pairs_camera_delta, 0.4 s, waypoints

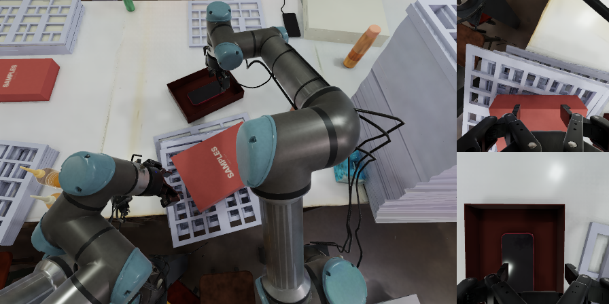R -50 -294 893, -7 39 92, 52 80 -30, 88. L -169 100 641, 25 21 94, -53 -79 32, 68. Camera 804, 4 -38 -93

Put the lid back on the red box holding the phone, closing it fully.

R: position x=+98 y=+89 z=-96 rotation rx=-5.4 ry=-7.6 rz=+2.8 grip=-10 | L: position x=+0 y=+0 z=+0 grip=+1
